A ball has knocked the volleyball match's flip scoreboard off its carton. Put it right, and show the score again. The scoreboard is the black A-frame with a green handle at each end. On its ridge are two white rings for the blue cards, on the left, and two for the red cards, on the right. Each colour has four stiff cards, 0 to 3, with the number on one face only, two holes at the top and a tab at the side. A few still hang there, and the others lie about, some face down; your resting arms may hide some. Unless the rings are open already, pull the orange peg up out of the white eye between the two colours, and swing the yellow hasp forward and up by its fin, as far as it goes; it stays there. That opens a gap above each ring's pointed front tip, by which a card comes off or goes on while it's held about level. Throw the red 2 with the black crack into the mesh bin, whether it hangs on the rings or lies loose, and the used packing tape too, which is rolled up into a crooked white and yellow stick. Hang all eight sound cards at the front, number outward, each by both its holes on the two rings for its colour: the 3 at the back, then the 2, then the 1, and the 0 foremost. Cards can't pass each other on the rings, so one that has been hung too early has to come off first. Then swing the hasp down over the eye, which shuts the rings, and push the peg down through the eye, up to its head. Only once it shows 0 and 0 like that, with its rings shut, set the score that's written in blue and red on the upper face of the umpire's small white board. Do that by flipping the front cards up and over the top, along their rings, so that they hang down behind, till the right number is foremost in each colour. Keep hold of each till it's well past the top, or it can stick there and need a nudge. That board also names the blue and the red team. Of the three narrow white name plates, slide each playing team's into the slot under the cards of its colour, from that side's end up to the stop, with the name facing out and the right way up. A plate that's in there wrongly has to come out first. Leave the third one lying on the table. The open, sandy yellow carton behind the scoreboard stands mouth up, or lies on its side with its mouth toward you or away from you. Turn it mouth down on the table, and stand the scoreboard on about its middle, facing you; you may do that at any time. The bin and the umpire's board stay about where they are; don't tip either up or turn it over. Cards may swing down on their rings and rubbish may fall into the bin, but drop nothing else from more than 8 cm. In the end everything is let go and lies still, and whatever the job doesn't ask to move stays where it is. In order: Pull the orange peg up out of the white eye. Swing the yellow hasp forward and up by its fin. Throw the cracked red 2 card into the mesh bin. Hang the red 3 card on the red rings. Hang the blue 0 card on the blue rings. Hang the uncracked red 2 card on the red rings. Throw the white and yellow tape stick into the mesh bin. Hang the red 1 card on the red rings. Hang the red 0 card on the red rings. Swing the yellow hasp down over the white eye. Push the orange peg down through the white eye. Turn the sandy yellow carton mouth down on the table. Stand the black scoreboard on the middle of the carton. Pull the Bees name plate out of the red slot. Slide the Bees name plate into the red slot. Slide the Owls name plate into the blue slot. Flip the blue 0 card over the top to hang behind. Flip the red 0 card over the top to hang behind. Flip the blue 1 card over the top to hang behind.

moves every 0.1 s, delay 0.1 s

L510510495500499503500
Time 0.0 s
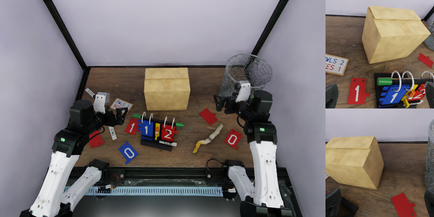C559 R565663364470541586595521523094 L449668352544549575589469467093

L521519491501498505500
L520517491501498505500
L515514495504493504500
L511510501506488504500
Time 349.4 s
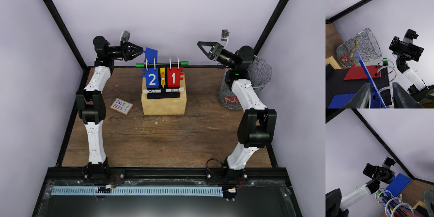C559 R538634411414482548526567570093 L475656427600498506501409458023

L500497498
L500498499
hold
hold
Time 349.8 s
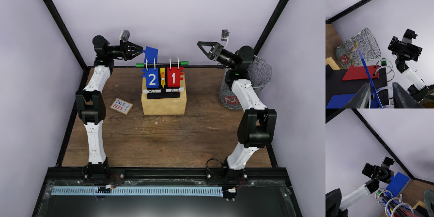C559 R538634411414482548526567570093 L475655427600498506501409458023

hold
L494500499500499500500
L488499497501497500500
L484494491503493501500
L480487487507490501500
L484477481513486502500
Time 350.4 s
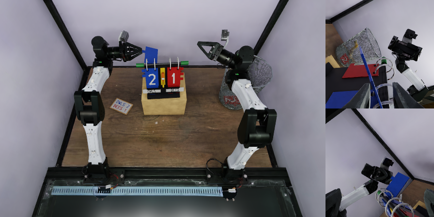C559 R538634411414482548526567570093 L473655425600499509502409458023

L489473478516484502500
L494476478517483503515
L496480480517482503515
L498484484516482503540
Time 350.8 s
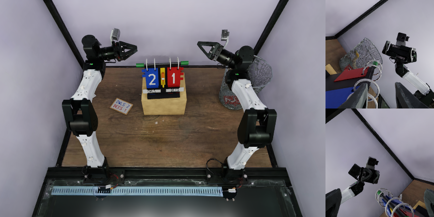C559 R538634411414482548526567570093 L469643415597497523510417445033

L498486485515482503532
L500489489513484503540
L502492490511486503525
L502500498506491502516
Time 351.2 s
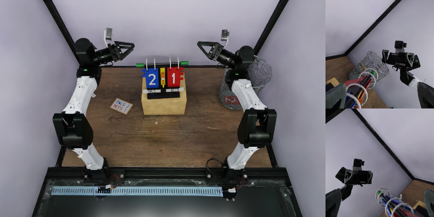C559 R538634411414482548526567570093 L467632406592493539523429433090

L502509505502494502500
L501515510499497501500
L502519511496499501500
L503517509496500501500
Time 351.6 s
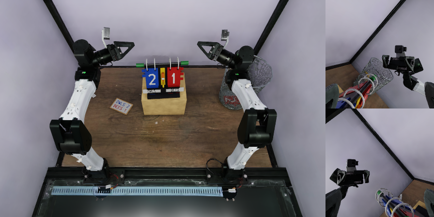C559 R538634411414482548526567570093 L467631406590492544527432431092

L503516509497500501500
L503515508497501501500
L503514508
L502512507
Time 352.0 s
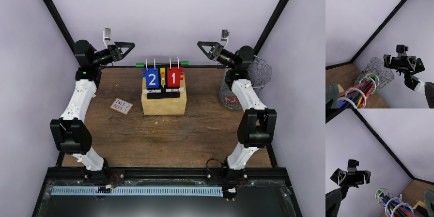C559 R538634411414482548526567570093 L467632406590492544528432432092

L501509505
L501503501
hold
L500498498
